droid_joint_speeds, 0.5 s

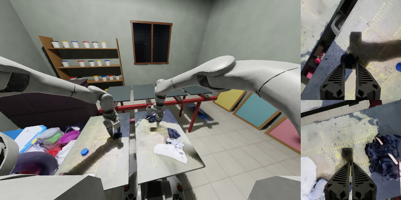R joints 30 -7 -126 -72 62 -48 43, 401 -35 21, 1 1 -100, 100 -6 1, 6. L joints -45 56 146 -102 -2 -5 -53, 327 308 16, 2 2 -100, -70 71 0, 45. Base. Camera -121 26 591, 87 0 -50, 0 -100 0

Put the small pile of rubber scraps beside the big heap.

[0.00, -0.01, 0.00, 0.01, 0.00, 0.01, 0.03, 0.85, 0.01, 0.00, 0.00, 0.00, 0.01, 0.02, 0.01, 0.72, 0.000, 0.000, 0.000]
